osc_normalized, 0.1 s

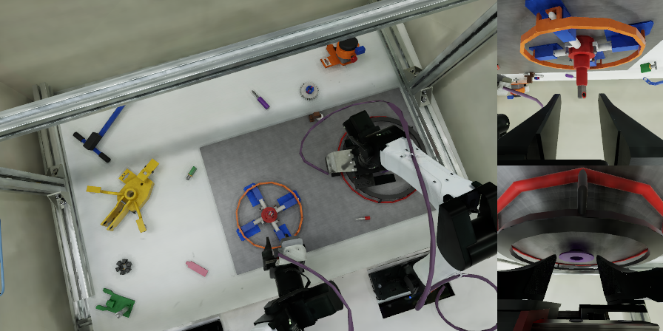R 313 -339 24, -4 -26 -96, 99 -11 -1, 85. L 192 8 111, 90 -9 -42, 10 99 1, 43. Camera 233 70 956, 18 -5 -98, -28 -96 0

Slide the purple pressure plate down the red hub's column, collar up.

[-0.001, -0.003, 0.000, 0.000, 0.000, 0.000, -0.99, 0.000, 0.000, 0.000, 0.000, 0.000, 0.000, 0.00]
